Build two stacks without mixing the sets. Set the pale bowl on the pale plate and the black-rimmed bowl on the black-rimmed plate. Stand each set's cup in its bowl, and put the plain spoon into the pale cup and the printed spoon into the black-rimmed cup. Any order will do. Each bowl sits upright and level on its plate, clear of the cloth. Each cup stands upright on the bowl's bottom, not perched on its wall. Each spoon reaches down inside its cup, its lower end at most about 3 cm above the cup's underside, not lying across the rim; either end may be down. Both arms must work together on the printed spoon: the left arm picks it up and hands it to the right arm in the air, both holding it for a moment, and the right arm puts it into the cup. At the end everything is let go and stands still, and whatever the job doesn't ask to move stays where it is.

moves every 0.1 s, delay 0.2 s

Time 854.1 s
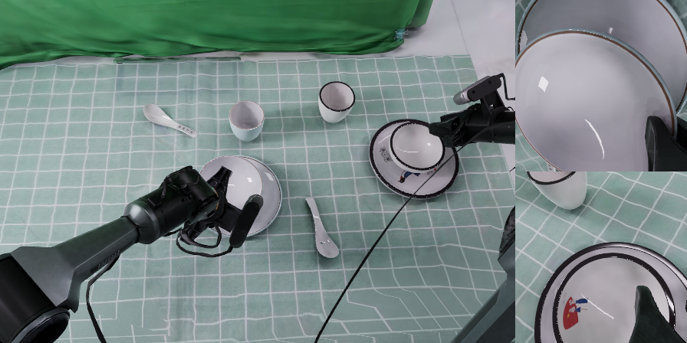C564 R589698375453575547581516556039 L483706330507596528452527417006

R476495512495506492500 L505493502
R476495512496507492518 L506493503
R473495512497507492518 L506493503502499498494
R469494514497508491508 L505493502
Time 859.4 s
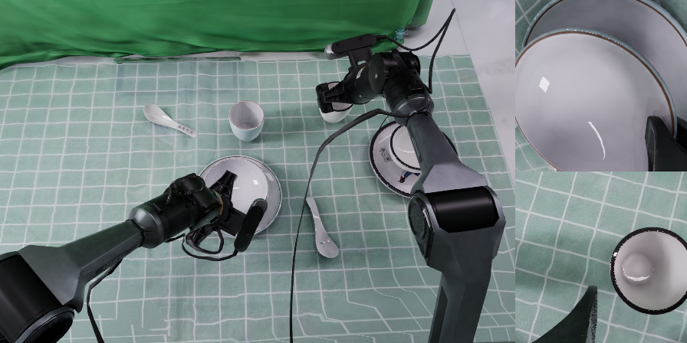C564 R545701390487590541595500531098 L485710330512595530453532418006

R497514511 L500510502
R498508509 L500508501
R498502506502500501494 L500507501499499500521
R498498504502500501494 L499507501499499500521
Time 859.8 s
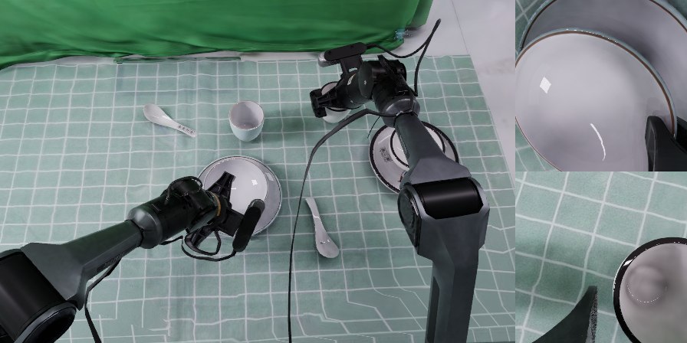C564 R544708393487590541595500531098 L485712331514594531454534418006

R499497503501500501468 L499506500499499501517
R499497501501500500470 L497505499498499501505
R499497501501500500484 L494492494
R499498501500500501489 L492478490
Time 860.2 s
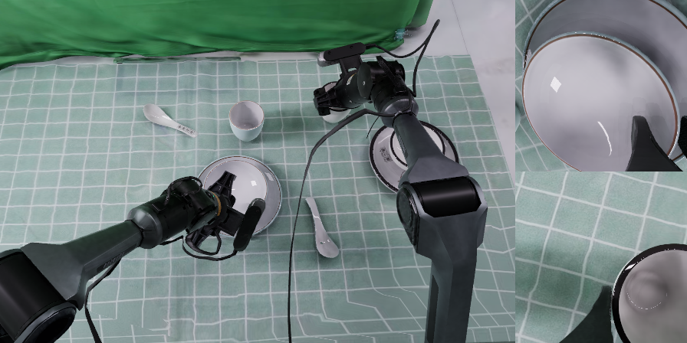C564 R544709394487590542595500531075 L485712331515594532455535418029

R499498501500500501490 L492480491498499502500
R499489501501500501490 L489484504497499504500
R499480500 L485487518497499506500
R499477500 L484489521497500506500
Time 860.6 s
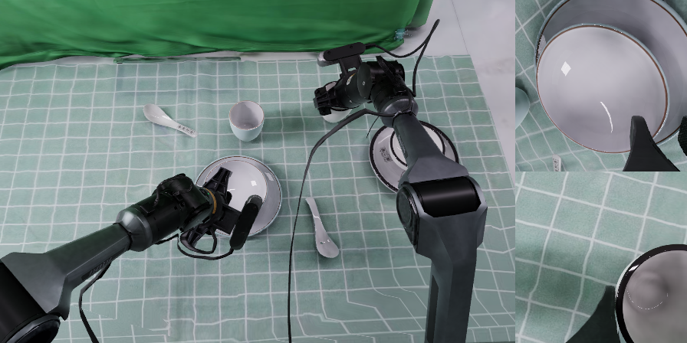C564 R544709394487590542595500531075 L484704330514593533456535418029

R508470494501503501490 L481497526497499507510
R518464487502506501490 L480505529497499507510
R523462484502508501490 L481508530496498507500
R531465481501509501490 L480508533497498506509
